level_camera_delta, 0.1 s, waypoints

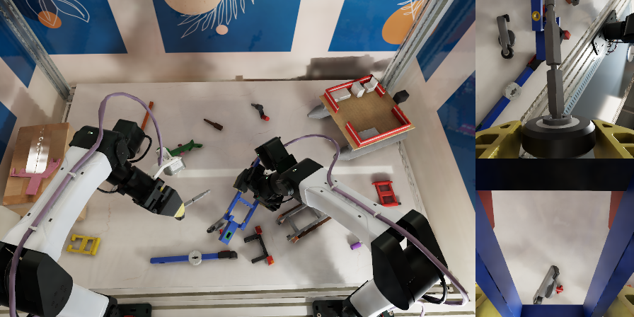R 36 811 333, -46 87 17, 80 49 -35, 64. L -139 697 248, 66 70 -27, 57 -70 -43, 47. Camera 905, 0 88 48, 100 0 0

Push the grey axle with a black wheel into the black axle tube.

R495467504526481510459 L543448502485484482456
